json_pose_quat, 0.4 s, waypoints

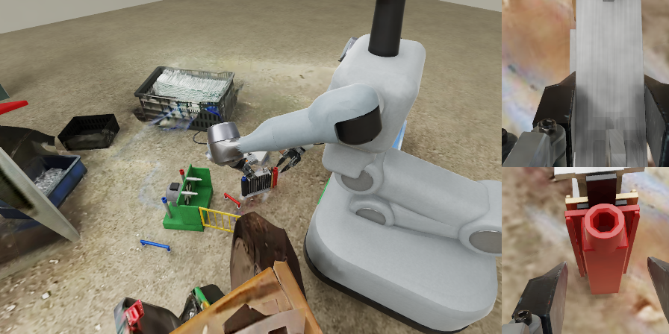R 290 -128 121, 45 54 -71, 76 -65 -1, 45. L 373 -28 108, -36 -44 -82, -77 64 0, 29. Camera -36 773 1090, 34 -62 -71, -88 -48 0
{"right": {"position": [0.290, -0.128, 0.121], "rotation": [0.163, -0.841, -0.385, -0.344], "gripper": 0.045}, "left": {"position": [0.373, -0.028, 0.108], "rotation": [0.272, 0.408, -0.862, 0.128], "gripper": 0.029}}

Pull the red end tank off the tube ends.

{"right": {"position": [0.303, -0.111, 0.092], "rotation": [0.164, -0.836, -0.393, -0.345]}, "left": {"position": [0.373, -0.028, 0.109], "rotation": [0.271, 0.407, -0.863, 0.128], "gripper": 0.000}}
